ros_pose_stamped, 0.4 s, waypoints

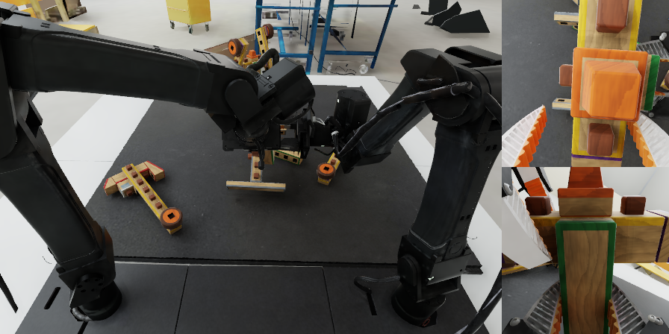R 314 -29 214, 6 100 -2, 86 -5 50, 31. L 262 11 235, 74 -2 -67, 1 -100 3, 62. Camera -218 11 557, 77 0 -64, 1 -100 1
right_pose: {position: {x: 0.3142, y: -0.0289, z: 0.2144}, orientation: {x: -0.375, y: -0.606, z: -0.618, w: 0.330}}
right_gripper: {position: 0.0314}
left_pose: {position: {x: 0.2622, y: 0.0112, z: 0.2353}, orientation: {x: 0.914, y: 0.009, z: 0.406, w: 0.013}}
left_gripper: {position: 0.0622}

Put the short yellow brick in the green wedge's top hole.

right_pose: {position: {x: 0.3120, y: -0.0310, z: 0.2133}, orientation: {x: -0.374, y: -0.606, z: -0.617, w: 0.335}}
right_gripper: {position: 0.0194}
left_pose: {position: {x: 0.2571, y: 0.0053, z: 0.2302}, orientation: {x: 0.921, y: -0.008, z: 0.390, w: 0.020}}
left_gripper: {position: 0.0633}
